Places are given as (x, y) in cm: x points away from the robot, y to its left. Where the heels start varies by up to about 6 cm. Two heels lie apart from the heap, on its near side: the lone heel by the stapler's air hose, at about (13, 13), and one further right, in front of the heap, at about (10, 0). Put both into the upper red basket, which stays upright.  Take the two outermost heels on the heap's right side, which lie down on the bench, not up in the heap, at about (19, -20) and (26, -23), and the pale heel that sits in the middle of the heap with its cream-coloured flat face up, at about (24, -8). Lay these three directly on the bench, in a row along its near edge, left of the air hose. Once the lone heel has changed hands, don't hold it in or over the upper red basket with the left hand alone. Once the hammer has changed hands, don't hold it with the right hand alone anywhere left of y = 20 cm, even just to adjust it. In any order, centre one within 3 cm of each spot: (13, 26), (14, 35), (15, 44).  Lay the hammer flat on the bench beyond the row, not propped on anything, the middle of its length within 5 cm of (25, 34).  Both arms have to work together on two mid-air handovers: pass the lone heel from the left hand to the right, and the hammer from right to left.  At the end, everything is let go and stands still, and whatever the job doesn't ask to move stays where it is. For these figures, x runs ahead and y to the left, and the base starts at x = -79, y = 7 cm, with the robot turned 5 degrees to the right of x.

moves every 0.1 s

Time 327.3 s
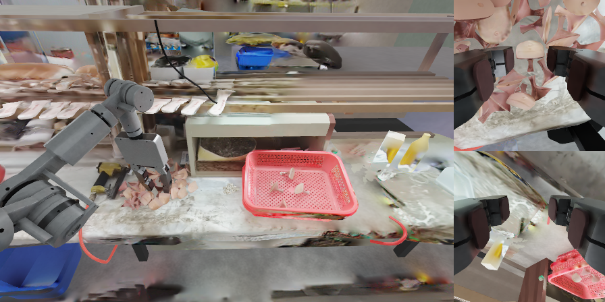C536 R694620342502593537416521450073e687588261 L430667409506599510597497476064e397586326 E500537

hold
hold
hold
hold
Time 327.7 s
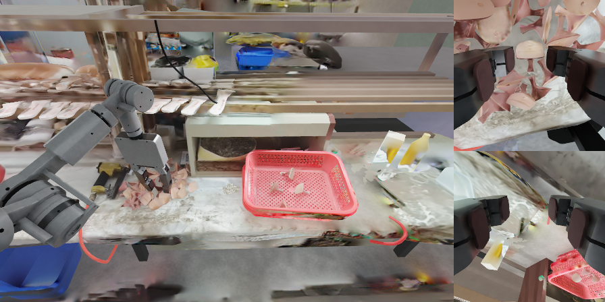C536 R694620342502593537416521450073e687588261 L430667409506599510597497476064e397586326 E500537

hold
hold
hold
hold
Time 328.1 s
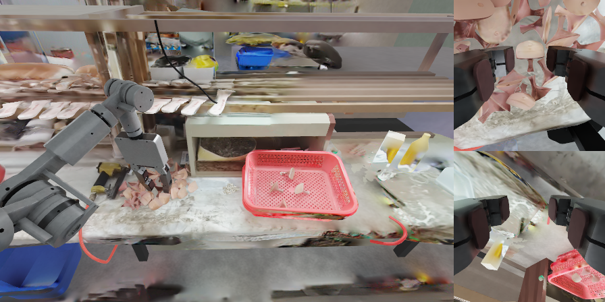C536 R694620342502593537416521450073e687588261 L430667409506599510597497476065e397586326 E500537

hold
hold
hold
hold
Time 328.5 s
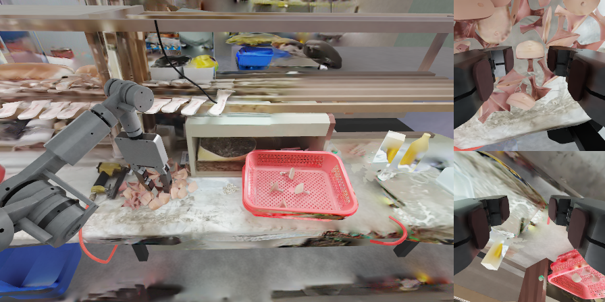C536 R694620342502593537416521450073e687588261 L430667409506599510597497476066e397586326 E500537

hold
hold
hold
hold
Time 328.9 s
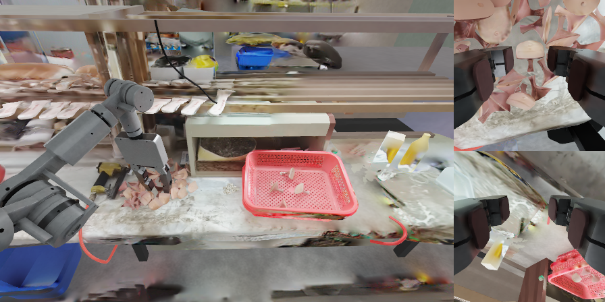C536 R694620342502593537416521450073e687588261 L430667409506599510597497476065e397586326 E500537

hold
hold
hold
hold
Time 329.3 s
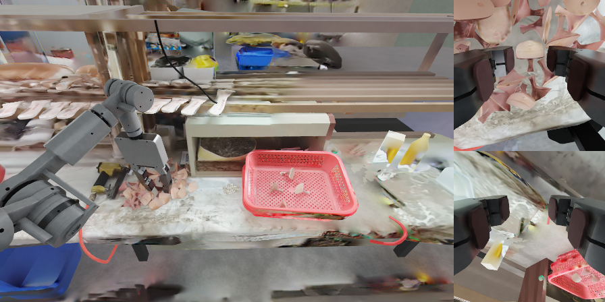C536 R694620342502593537416521450073e687588261 L430667409506599510597497476064e397586326 E500537

hold
hold
hold
hold
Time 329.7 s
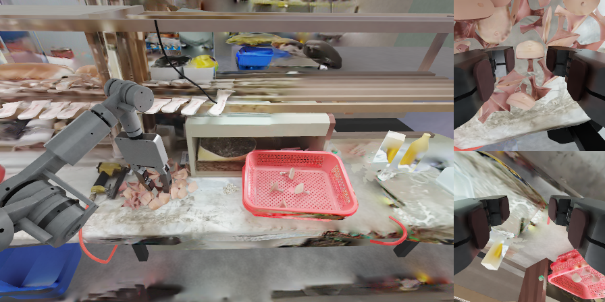C536 R694620342502593537416521450073e687588261 L430667409506599510597497476064e397586326 E500537

hold
hold
hold
hold
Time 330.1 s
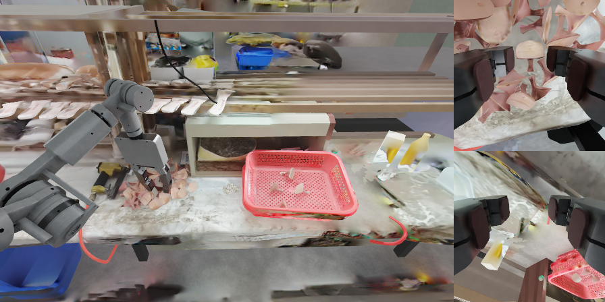C536 R694620342502593537416521450073e687588261 L430667409506599510597497476065e397586326 E500537

hold
hold
hold
hold
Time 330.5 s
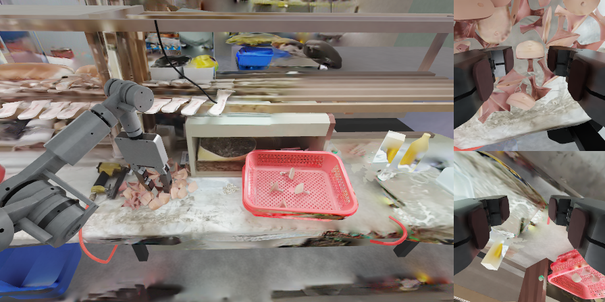C536 R694620342502593537416521450073e687588261 L430667409506599510597497476066e397586326 E500537

hold
hold
hold
hold
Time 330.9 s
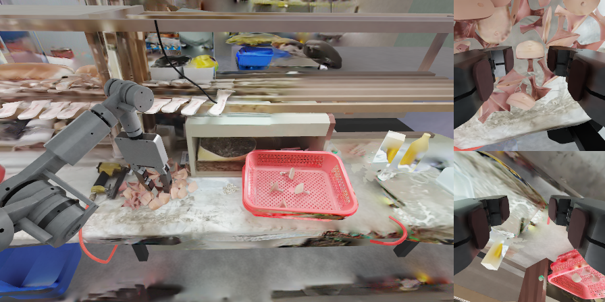C536 R694620342502593537416521450073e687588261 L430667409506599510597497476065e397586326 E500537

hold
hold
hold
hold
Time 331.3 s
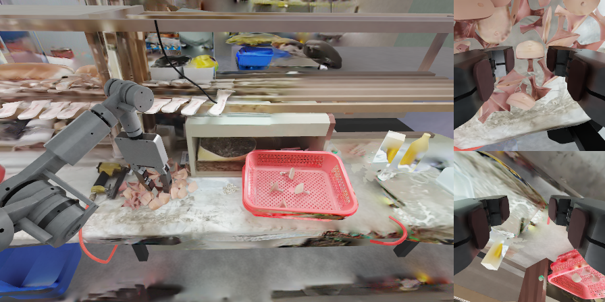C536 R694620342502593537416521450073e687588261 L430667409506599510597497476064e397586326 E500537

hold
hold
hold
hold
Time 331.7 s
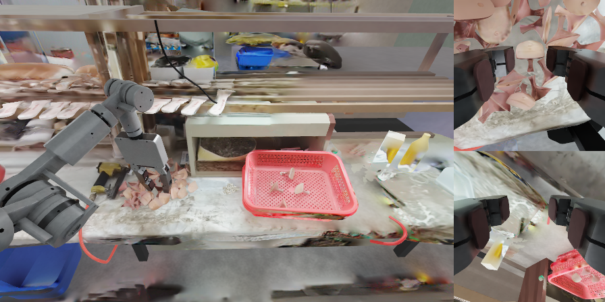C536 R694620342502593537416521450073e687588261 L430667409506599510597497476065e397586326 E500537

hold
hold
hold
hold
